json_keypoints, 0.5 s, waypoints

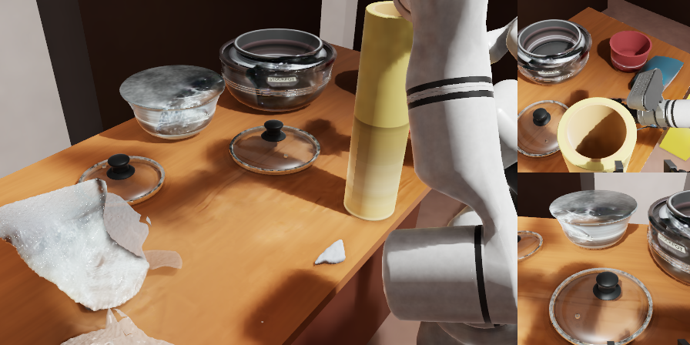R 430 -315 160, 78 22 -58, 27 -96 0, 62. L 242 -167 435, 43 -48 -76, -75 -66 0, 44. Camera -81 572 630, 57 -61 -55, -73 -68 0
{"right": {"points": [335.9, -341.8, 229.3, 418.9, -275.7, 159.7, 441.0, -354.7, 159.4]}, "left": {"points": [190.0, -109.6, 526.8, 217.6, -188.8, 435.2, 265.9, -146.1, 435.5]}}

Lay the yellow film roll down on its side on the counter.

{"left": {"points": [227.2, -149.9, 490.9, 254.5, -229.4, 399.3, 303.3, -186.0, 399.5]}}
